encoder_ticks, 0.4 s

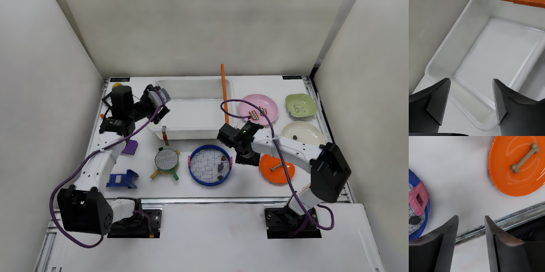R joints 50 89 67 -70 27 64, 193 -148 113, 33 -32 -89, -27 -93 24, 35. L joints -6 69 59 -13 36 40, 362 183 276, 68 -67 -31, -73 -55 -41, 57. Camera -201 36 959, 52 0 -85, -1 -100 0
2617,3063,2806,1256,2352,2773,35,1977,2835,2717,1898,2455,2503,57

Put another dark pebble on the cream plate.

2670,3124,2898,1270,2230,2586,35,1977,2835,2717,1898,2455,2503,57
